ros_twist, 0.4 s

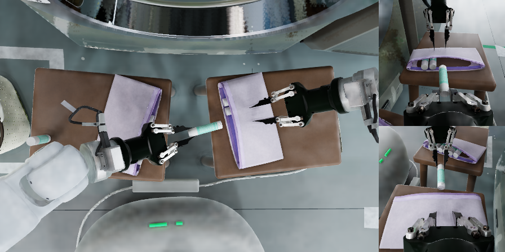R 459 -197 288, -17 68 -71, 97 25 0, 30. L 415 -49 273, 20 -81 -55, -97 -24 0, 18. Camera 452 -2 956, -3 -6 -100, 0 -100 6

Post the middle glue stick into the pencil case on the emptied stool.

right_twist: {linear: {x: 0.000, y: 0.000, z: 0.000}, angular: {x: 0.00, y: 0.00, z: 0.00}}
right_gripper: {position: 0.030}
left_twist: {linear: {x: 0.011, y: -0.066, z: -0.019}, angular: {x: 0.02, y: 0.01, z: -0.02}}
left_gripper: {position: 0.000}
